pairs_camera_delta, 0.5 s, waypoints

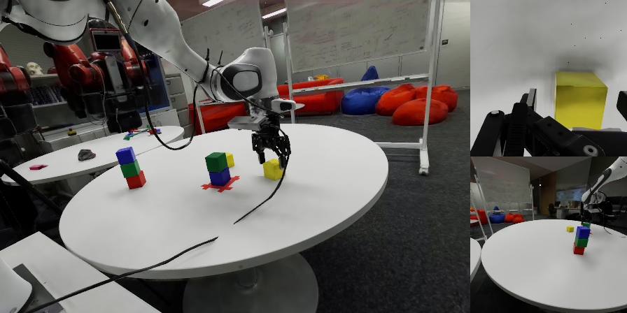R 117 31 718, 16 94 29, -57 -16 81, 87. Camera 319, -17 -93 -32

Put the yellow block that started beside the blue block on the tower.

position x=+7 y=+7 z=+8 rotation rx=+1.6 ry=-0.1 rz=-0.7 grip=-4
